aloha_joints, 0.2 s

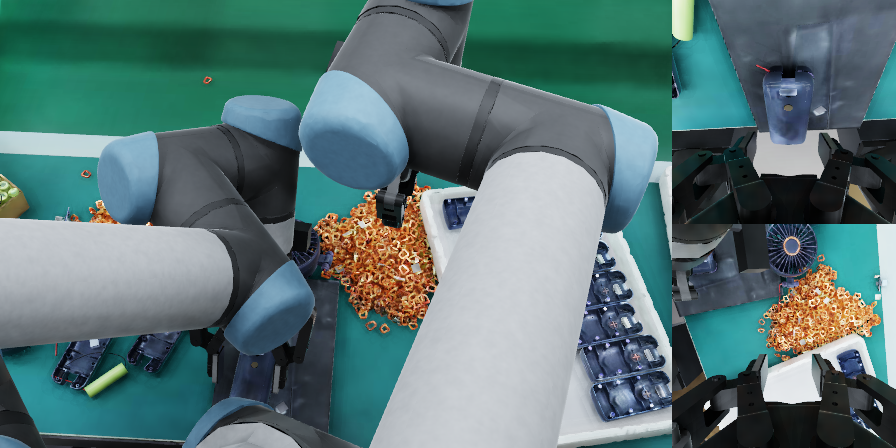R joints -200 -114 129 -104 -90 -98, 331 -157 211, 0 0 -100, 98 -20 0, 40. L joints -232 -92 136 -108 -114 -39, 184 -3 69, -57 7 -82, -12 -99 0, 58. Camera -114 -116 838, 54 3 -84, 5 -100 0
[-4.051, -1.599, 2.377, -1.890, -1.990, -0.688, 0.68, -3.489, -1.997, 2.245, -1.820, -1.572, -1.712, 0.47]

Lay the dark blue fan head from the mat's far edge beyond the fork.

[-3.999, -1.602, 2.369, -1.875, -1.985, -0.676, 0.68, -3.489, -1.997, 2.245, -1.820, -1.572, -1.712, 0.47]
